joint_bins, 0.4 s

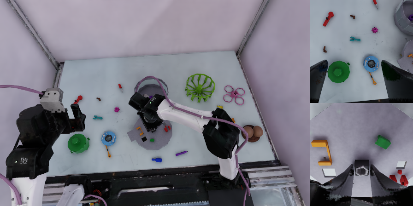R joints 52 113 91 -54 6 25, 251 6 82, 22 11 -97, 43 -90 0, 22. L joints -2 44 64 -51 2 2, 230 300 299, 86 -6 -51, -7 -100 0, 84. Camera -91 5 923, 49 -2 -87, -7 -100 -1

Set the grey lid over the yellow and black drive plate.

128 129 121 136 128 128 27 128 128 128 128 128 128 255
